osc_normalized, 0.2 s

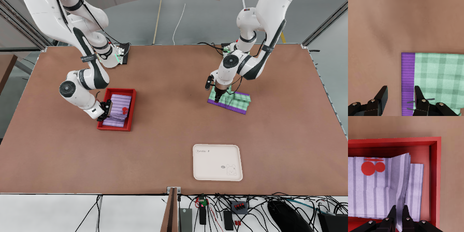R 523 -431 105, -1 -1 -100, 100 -6 -1, 12. L 396 308 91, 3 10 -99, -94 35 0, 46. Camera 825 23 939, -33 -1 -94, 0 100 -2

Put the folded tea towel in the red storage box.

[0.067, -0.004, -0.137, 0.007, 0.003, 0.005, 1.00, 0.000, 0.000, 0.000, 0.000, 0.000, 0.000, -0.04]
